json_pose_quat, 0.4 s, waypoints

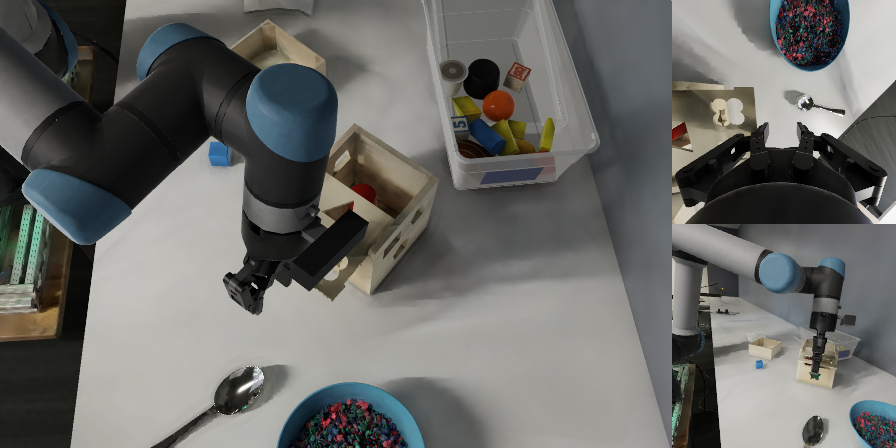R 475 -332 142, -17 -19 -97, -65 -72 26, 45. Camera 542 -604 841, 2 45 -89, 100 -6 -1
{"arm": {"position": [0.475, -0.332, 0.142], "rotation": [0.120, 0.925, -0.356, -0.048], "gripper": 0.045}}

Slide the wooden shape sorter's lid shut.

{"arm": {"position": [0.501, -0.306, 0.142], "rotation": [0.121, 0.926, -0.355, -0.047]}}
